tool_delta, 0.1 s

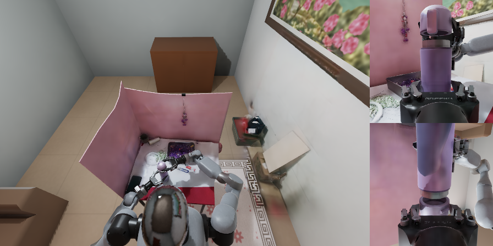R -180 1024 472, -89 -21 -40, 41 0 -91, 64. L -170 1149 479, 73 0 68, 68 0 -73, 70. Camera 1251, -1 75 66, 100 1 0

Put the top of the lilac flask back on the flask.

R508499496500501500460 L500500500500500500459
